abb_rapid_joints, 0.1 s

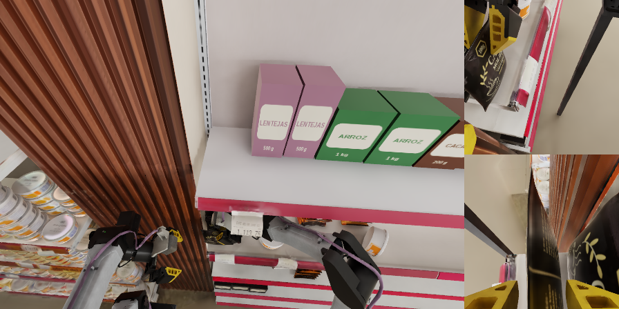R joints 46 106 70 -16 -31 -32, 258 75 101, 0 73 -68, 100 -2 -2, 30. L joints 11 57 44 -79 57 87, 147 198 174, 14 -82 -55, -97 -21 7, 94. Camera -56 29 852, 71 3 -71, 6 -100 3
T_ROB_R: MoveAbsJ [46.0,105.9,69.6,-16.2,-30.8,-32.1], vmax, fine, tool0;
T_ROB_R: g_MoveTo 30.3;
T_ROB_L: MoveAbsJ [10.6,56.8,43.9,-78.5,56.7,86.7], vmax, fine, tool0;
T_ROB_L: g_MoveTo 93.5;

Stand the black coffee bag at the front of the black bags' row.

T_ROB_R: MoveAbsJ [45.8,104.2,68.3,-10.7,-33.7,-30.2], vmax, fine, tool0;
T_ROB_R: g_MoveTo 31.2;
T_ROB_L: g_MoveTo 93.9;
